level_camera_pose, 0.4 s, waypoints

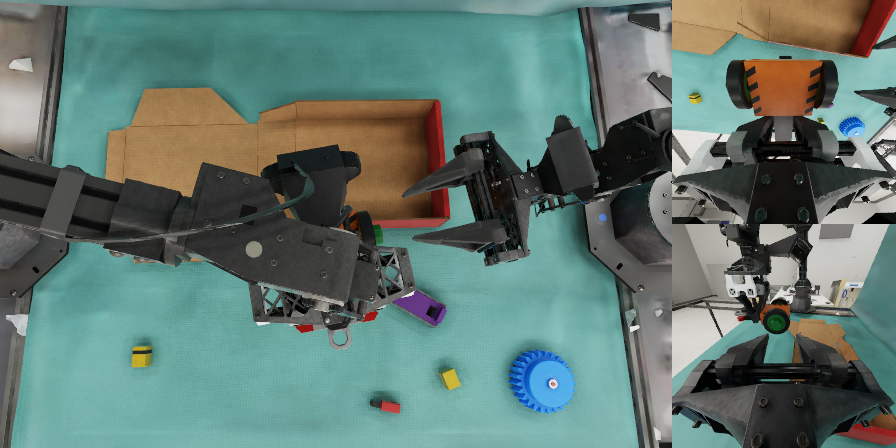R 113 514 126, -98 2 -20, -20 0 98, 47. L 8 518 34, 1 100 -1, 98 -1 19, 28. Camera 680, 2 98 21, 100 -2 0
R528628281402502480480500598047 L502629258501600499598499519028

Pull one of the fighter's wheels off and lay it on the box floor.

R526628283404500473473500596048 L504629260500600498596500529000
